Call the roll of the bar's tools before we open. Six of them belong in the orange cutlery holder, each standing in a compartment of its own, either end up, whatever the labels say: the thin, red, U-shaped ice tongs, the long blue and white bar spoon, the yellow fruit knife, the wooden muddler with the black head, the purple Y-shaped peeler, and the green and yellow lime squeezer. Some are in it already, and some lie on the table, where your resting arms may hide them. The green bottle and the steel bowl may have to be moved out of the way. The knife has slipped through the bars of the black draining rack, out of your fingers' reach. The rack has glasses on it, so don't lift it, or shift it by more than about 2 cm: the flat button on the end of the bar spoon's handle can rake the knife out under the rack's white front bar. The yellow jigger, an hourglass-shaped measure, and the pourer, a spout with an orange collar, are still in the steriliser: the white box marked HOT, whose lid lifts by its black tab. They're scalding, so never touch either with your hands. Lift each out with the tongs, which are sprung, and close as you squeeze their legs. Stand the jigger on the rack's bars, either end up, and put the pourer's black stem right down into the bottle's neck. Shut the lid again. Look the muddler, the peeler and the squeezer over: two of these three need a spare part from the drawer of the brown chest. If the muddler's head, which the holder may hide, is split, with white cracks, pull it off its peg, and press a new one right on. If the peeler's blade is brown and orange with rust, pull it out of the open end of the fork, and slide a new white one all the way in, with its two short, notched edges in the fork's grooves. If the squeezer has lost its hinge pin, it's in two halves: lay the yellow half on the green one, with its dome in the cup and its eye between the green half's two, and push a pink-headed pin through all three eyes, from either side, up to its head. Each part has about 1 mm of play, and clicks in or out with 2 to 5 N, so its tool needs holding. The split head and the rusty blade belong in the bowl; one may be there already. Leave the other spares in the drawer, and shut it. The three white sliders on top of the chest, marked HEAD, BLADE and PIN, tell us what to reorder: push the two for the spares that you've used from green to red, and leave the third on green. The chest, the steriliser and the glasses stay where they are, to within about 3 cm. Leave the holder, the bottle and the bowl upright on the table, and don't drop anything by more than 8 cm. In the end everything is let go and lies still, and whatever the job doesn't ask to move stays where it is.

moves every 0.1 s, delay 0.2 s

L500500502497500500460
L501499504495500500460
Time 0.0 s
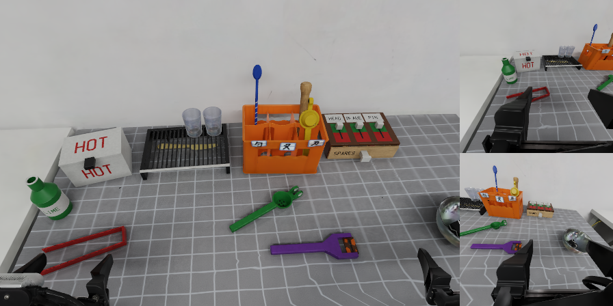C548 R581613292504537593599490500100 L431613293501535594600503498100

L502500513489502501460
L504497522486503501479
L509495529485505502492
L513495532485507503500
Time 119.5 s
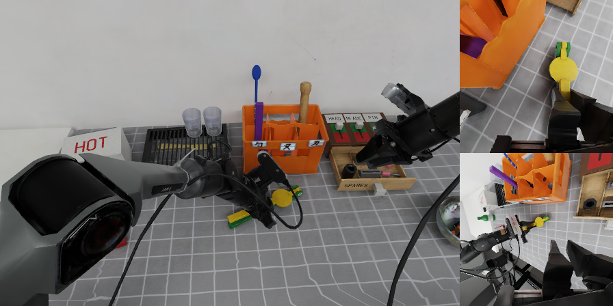C548 R558609335443582512582557500024 L515649334545586524545502411015

R549524558521504477500
R550524558521502477500
R548521558521502478500
R549521558521501478500
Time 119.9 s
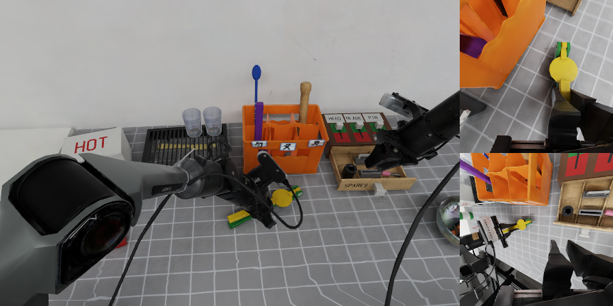C548 R567619340456589510590544506024 L515649334545586524545502411015

R550521558521499477500
R547519557522499479500
R543515556522499481500
R539511554522499483500
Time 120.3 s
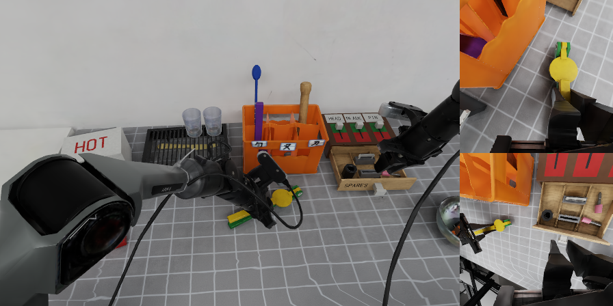C548 R577628344470595507595529514024 L515649334545586524545502411015

R535507553522499484500
R531505552522499486500
R528503551522499487500
R525501550522500488500
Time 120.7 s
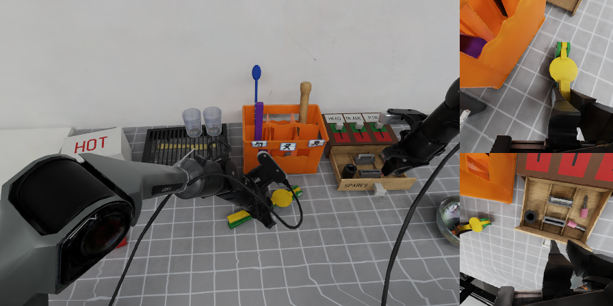C548 R584634346479598506596520520024 L515649334545586524545502411015

R524499549522500489500
R523499549523500490500
R522499549523500490500
R522499550523500490500
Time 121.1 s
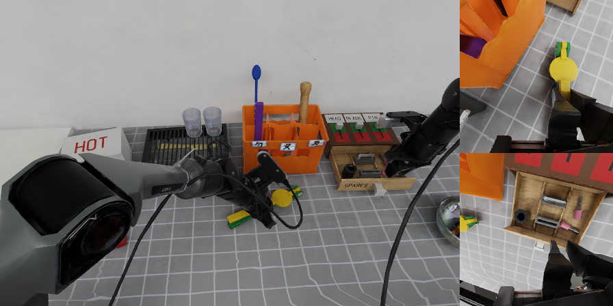C548 R588637348484599505596515524024 L515649334545586524545502411015

R520497548522501491500
R518495547522501492500
R516493547522502493500
R515493546522502493500
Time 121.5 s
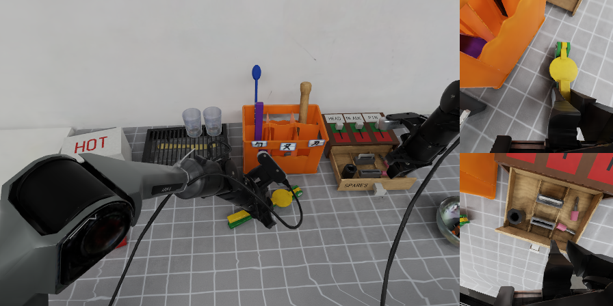C548 R590638348486599505596512525024 L515649334545586524545502411015

R515493546522502493500
R514493545522502493500
R513493543521502494500
R511493539519502495500
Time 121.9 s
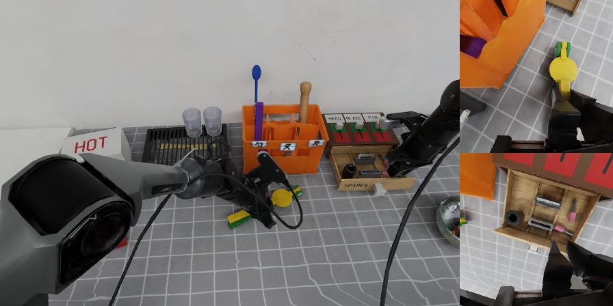C548 R591638350488599507596510526024 L515649334545586524545502411015

R510494535517502496500
R508494530515502496500
R507495525513501497500
R506495520511501497500
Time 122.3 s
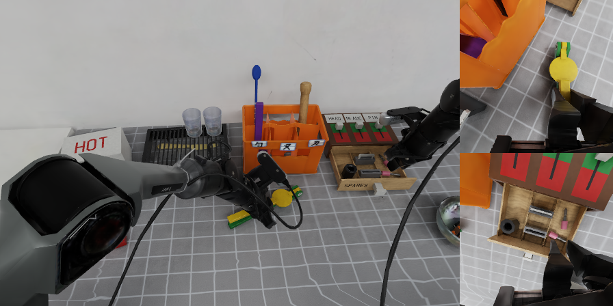C548 R592638354490599514596506526024 L515649334545586524545502411015

R504496516508501498500
R503497511506501499500
R502498506503500499500
R501499503
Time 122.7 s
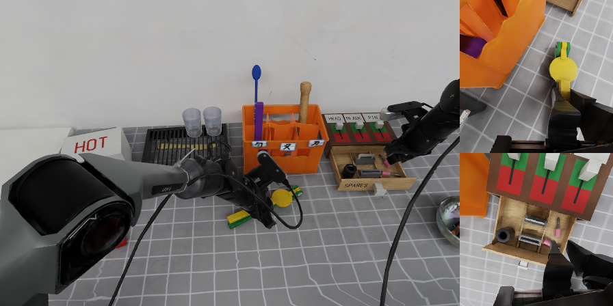C548 R594637359492597522597502526024 L515649334545586524545502411015

hold
hold
hold
hold
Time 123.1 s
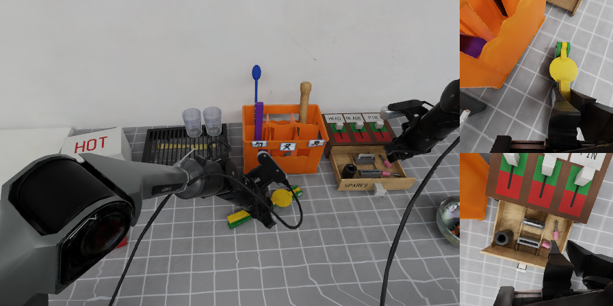C548 R594637360493597524597501525024 L515649334545586524545502411015

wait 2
R499505501
R498510503
R498514504
R497517504
R497512503
R496510502
R496510502
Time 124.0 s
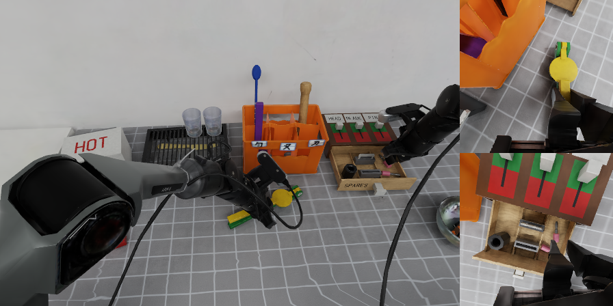C548 R594641361493597524597501525024 L515649334545586524545502411015

R496509501
R496510501
R496510501
R496510501
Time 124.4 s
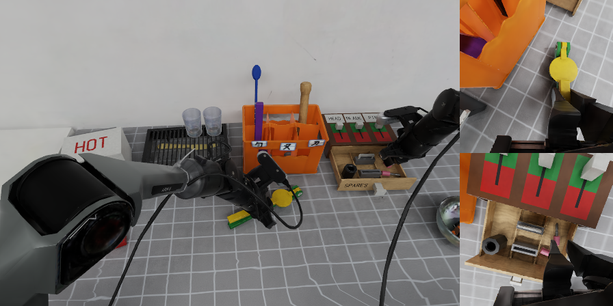C548 R595643362494597524597500525024 L515649334545586524545502411015

R496510501
R496509501
R496507501
R497505500
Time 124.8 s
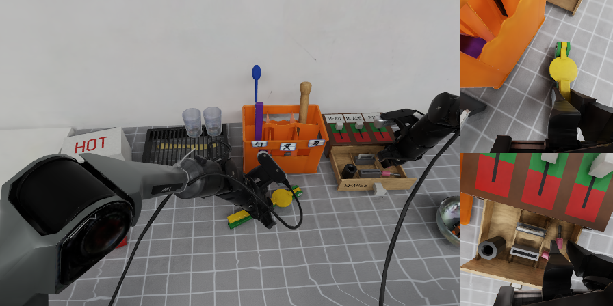C548 R594646362494597524597500525024 L515649334545586524545502411015

R498504500
R498503500
R498503500
R498503500
R498503500
hold
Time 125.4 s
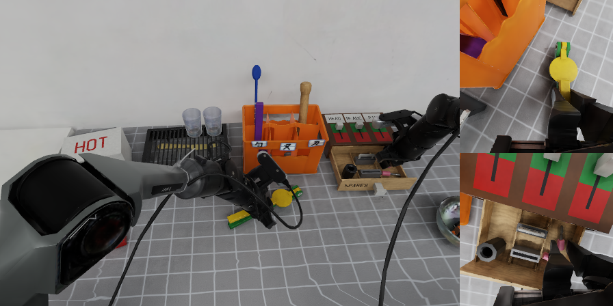C548 R594647362494597524597500526024 L515649334545586524545502411015

hold
hold
hold
R500500500501500501476
R500500500501500501476
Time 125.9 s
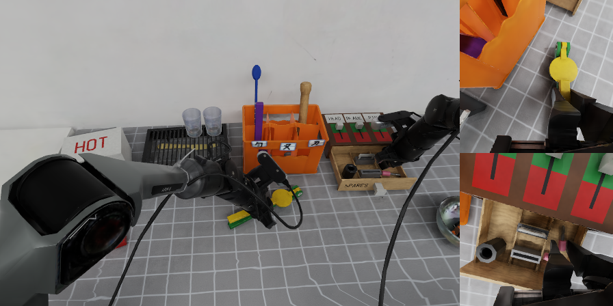C548 R593647362493597523597500526024 L515649334545586524545502411015

R500500499500500501490
R501500498500501500490
R501500498500501500490
hold
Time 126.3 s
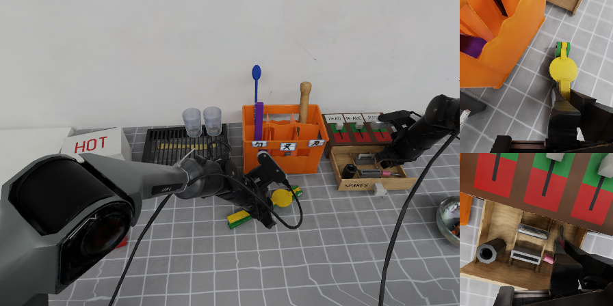C548 R593647363493597524596500527011 L515649334545586524545502411015

hold
hold
R501495498 L500493500
R502491498 L500485500
R502484498 L501476499501503501490
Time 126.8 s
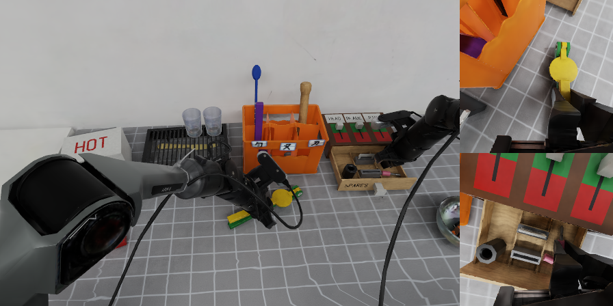C548 R593647363493597525596500526011 L515649334545586524545501411015

R500478499 L502467499503507502490
R499467500 L504467500506512503490
R499458502 L505470500508516504490
R499461504504495496490 L505476499509518505490
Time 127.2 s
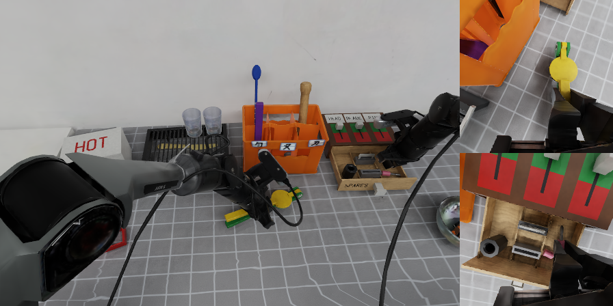C548 R593645361492597523597501526011 L513644332544588521540502408015

R499467505506491492490 L505481498510520505490
R498477505508487489490 L505483498510521505490
R496483505509484486490 L505484499510521505490
R493487506510481485490 L504484499510521505490
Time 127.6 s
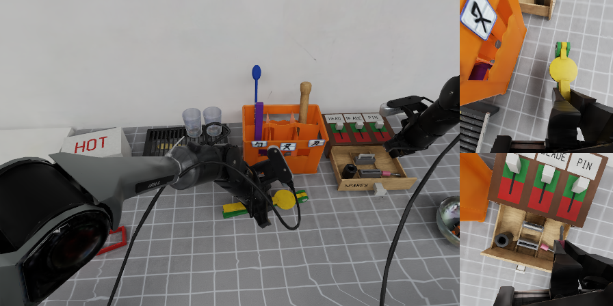C548 R594635362495596526596497529011 L514640330542589517521509403015

R493486508511481485490 L503484499510521506490
R492485508512480486490 L503484499510521506490
R491484509512480486490 L502484499510522506490
R488484508512480486490 L501484500509521505490
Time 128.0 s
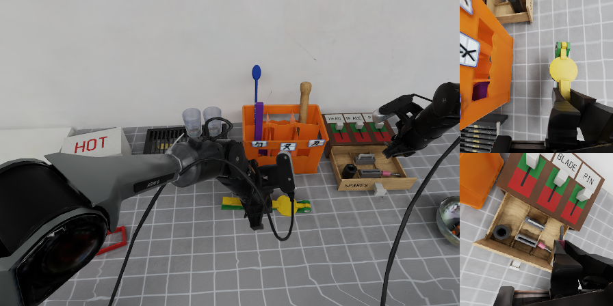C548 R593634361503594534587481545011 L513638327539591514497517401015

R486483507512480487490 L501484500509521505490
R483483505512479488490 L501484500509521506490
R480482504512479488490 L500484500510521506490
R478483503512478488490 L499484500509521506490
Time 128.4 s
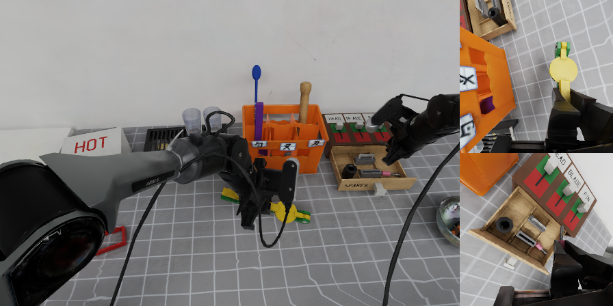C548 R590632362507590544573466559012 L512636326536593511472522407015

R476484502512478489490 L498484500509522506490
R475485501512478489490 L498484500509522506490
R475486500512478489490 L498484500509522506490
R474487498512478490490 L498484501508520506490
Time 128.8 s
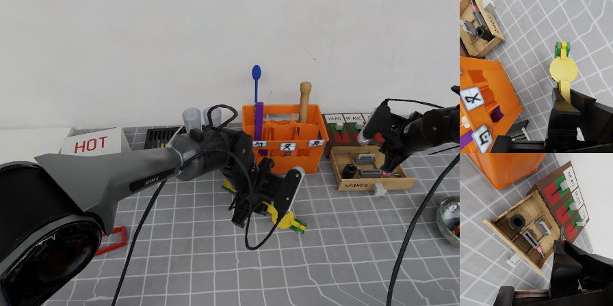C548 R584630360505584554554452569012 L511633324531595509449525418015

R473487497512478490490 L497485501508520506490
R471488496512477490490 L498486502507516504490
R470489495511478491490 L499488502506512503490
R469490493511478492490 L501489503504506501490
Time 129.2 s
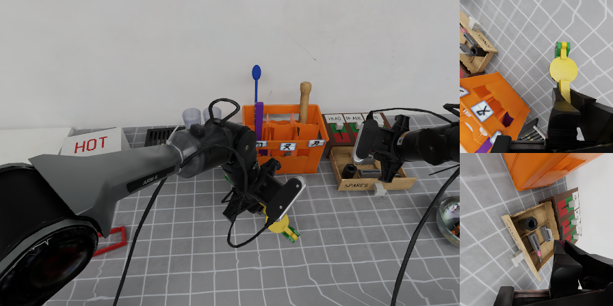C548 R578629357500578562531441574012 L509631323526596508430525433015

R469491492510477492490 L503490504503503499490
R468492491510477493490 L503491504502501499490
R467493490510477493490 L504491505
R465495487509477494490 L504491505
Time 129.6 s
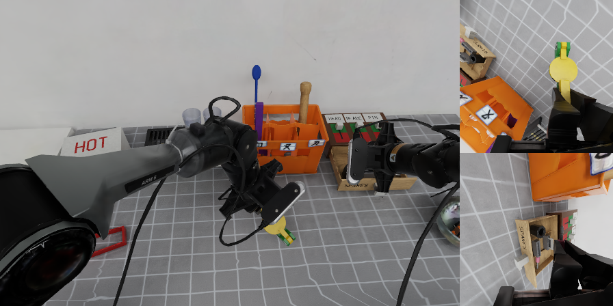C548 R570629354492573568507433574012 L508631323525597509424525439015

R465496486509477493490 L503493504
R463496481509476494490 L501496502
R463496477509476495490 L500498501
R463496474509476496490
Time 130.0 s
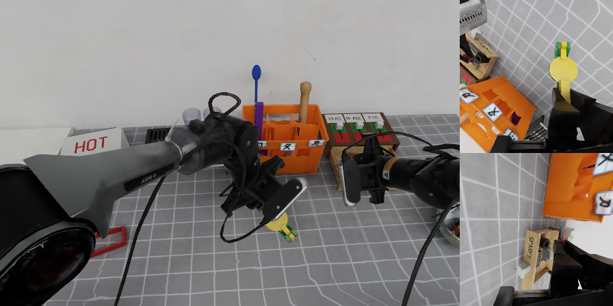C548 R561630348481570569486428568012 L509629324526596510424526440015

R463496472509476497490
R472494481508482498490
R473494479507482499490
R471494475507481499490
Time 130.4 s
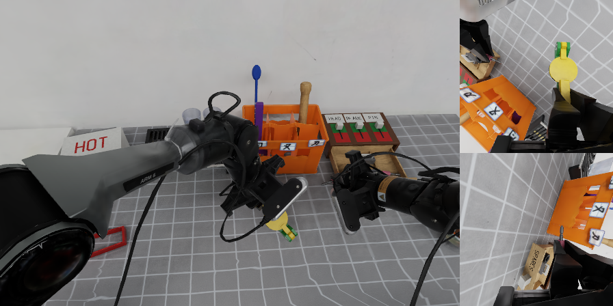C548 R551632339467567567467426558012 L509628324526596510424526440015

R474494478506484500490
R475494477507484500490
R476494477507484501490
R477494477506484501490
